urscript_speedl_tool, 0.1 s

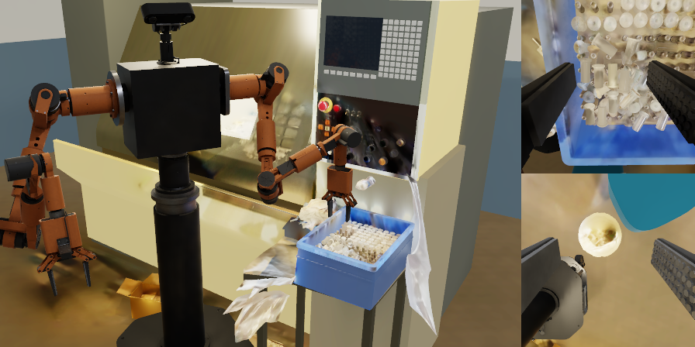R -473 712 1095, 14 97 -20, -89 4 -45, 72. L 281 771 1656, 5 100 7, 83 0 -56, 60. Base. Camera 992, 0 34 94, 100 0 0

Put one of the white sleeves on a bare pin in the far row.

speedl(in_tool([0.000, 0.000, 0.000, 0.00, 0.00, 0.00]), a=5) # right
rq_move(1) # right
speedl(in_tool([0.049, -0.045, 0.073, -0.21, -0.38, -1.18]), a=5) # left
rq_move(64) # left
set_base([0.000, 0.000, -0.01])
